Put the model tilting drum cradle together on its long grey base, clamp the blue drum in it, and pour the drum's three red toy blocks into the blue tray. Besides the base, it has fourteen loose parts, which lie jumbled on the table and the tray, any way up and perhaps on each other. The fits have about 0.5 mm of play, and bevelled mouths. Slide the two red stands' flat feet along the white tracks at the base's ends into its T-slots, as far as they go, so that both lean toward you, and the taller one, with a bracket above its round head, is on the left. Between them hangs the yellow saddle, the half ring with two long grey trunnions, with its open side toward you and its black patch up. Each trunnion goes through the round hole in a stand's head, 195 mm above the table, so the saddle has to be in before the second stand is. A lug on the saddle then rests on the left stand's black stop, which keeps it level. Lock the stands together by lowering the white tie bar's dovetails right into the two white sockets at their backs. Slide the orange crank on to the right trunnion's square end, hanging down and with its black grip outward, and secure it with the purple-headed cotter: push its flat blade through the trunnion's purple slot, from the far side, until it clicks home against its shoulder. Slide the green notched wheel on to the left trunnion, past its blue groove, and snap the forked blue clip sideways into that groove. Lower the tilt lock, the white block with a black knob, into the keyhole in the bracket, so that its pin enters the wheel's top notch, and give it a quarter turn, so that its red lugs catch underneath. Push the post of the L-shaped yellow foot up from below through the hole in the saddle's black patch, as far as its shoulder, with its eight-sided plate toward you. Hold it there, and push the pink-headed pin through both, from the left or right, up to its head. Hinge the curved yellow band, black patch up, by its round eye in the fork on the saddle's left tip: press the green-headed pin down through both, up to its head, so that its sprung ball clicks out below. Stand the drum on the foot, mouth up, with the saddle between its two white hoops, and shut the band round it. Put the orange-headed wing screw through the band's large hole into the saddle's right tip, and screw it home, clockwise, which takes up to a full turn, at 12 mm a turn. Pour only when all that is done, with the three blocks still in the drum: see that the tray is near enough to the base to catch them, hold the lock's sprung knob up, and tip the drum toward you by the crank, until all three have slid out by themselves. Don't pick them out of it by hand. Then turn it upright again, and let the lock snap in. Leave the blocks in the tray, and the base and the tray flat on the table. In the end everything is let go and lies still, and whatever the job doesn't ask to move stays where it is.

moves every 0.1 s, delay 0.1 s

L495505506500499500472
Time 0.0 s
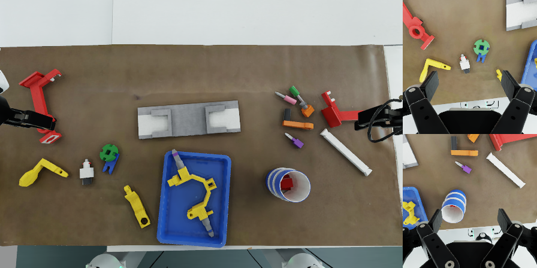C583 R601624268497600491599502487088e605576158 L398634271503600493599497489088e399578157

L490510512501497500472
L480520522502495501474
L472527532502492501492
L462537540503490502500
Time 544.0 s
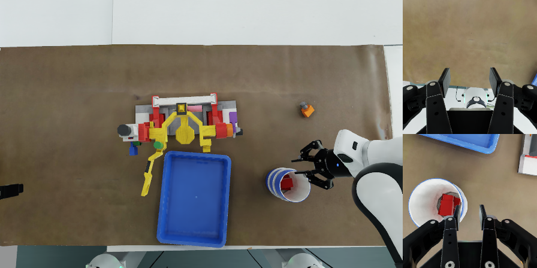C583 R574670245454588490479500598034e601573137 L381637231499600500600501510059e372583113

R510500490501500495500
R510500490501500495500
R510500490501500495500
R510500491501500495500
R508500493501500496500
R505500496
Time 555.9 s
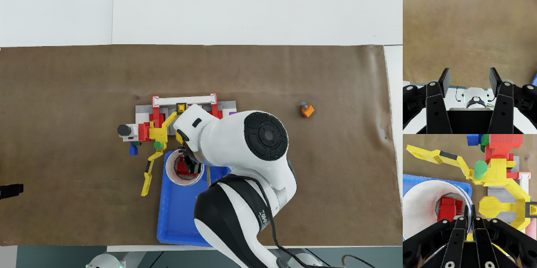C583 R487651258458591498495500600007e591581167 L381637231499600500600501510058e372583113

hold
R501498497
R502498497
R503499497
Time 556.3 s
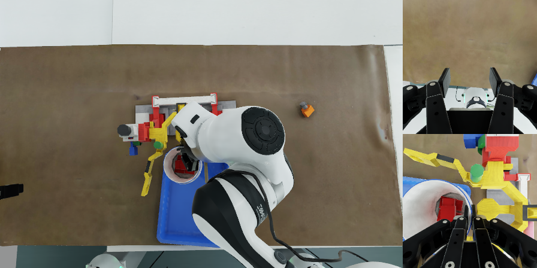C583 R486651259457590497495500600007e591581169 L381637231499600500600501510058e372583113

R504499498
R504499498
R504499498
R504499498
R504499498
R504500498
R504500498
R504501498
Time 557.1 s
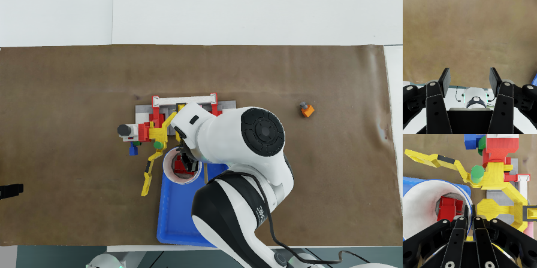C583 R486651259457590498495500600007e591581168 L381637231499600500600501510058e372583113

R504502498
R504502499
R503502499
hold
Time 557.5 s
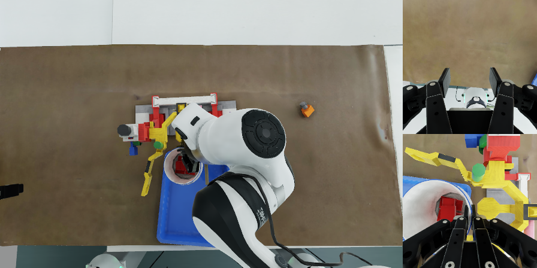C583 R487651258458591498495500600007e591581168 L381637231499600500600501510058e372583113

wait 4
R499500504
R498500507
R498500511
R497501514
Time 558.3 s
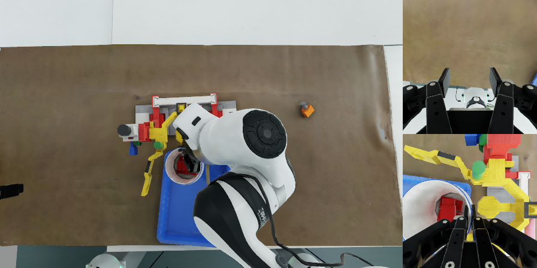C583 R487651258458591498495500600007e591581167 L381637231499600500600501510058e372583113

R495501516
R493501518
R491501519
R489501520
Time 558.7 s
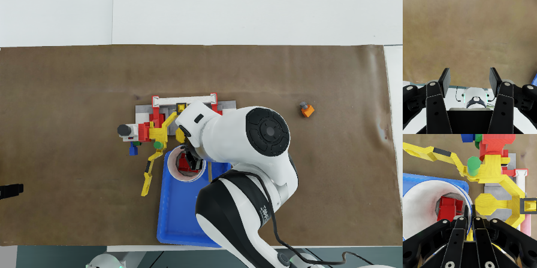C583 R489651260459591500496499600007e591581168 L381637231499600500600501510058e372583113

R488502521498499502493
R489502521
R490503520
R490503519
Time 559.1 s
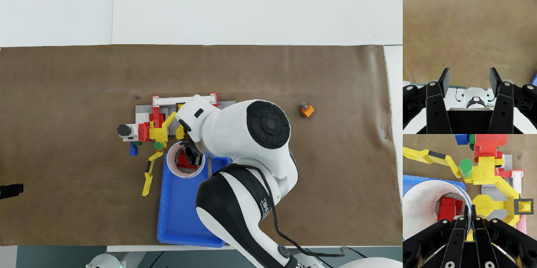C583 R488651263458591500496499600007e591582170 L381637231499600500600501510058e372583113

R491503520
R491503518
R492503516
R492503513
